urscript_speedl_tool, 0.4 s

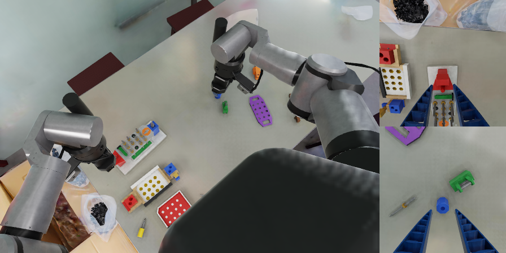R 112 835 471, -1 100 0, -51 -1 -86, 40. L -260 772 189, -2 100 -3, -71 1 70, 35. Camera 886, 0 93 36, 100 0 0

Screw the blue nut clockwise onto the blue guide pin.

speedl(in_tool([-0.001, 0.000, 0.002, 0.01, 0.01, 0.01]), a=5) # right
rq_move(154) # right
speedl(in_tool([0.000, 0.000, 0.000, 0.00, 0.00, 0.00]), a=5) # left
rq_move(168) # left
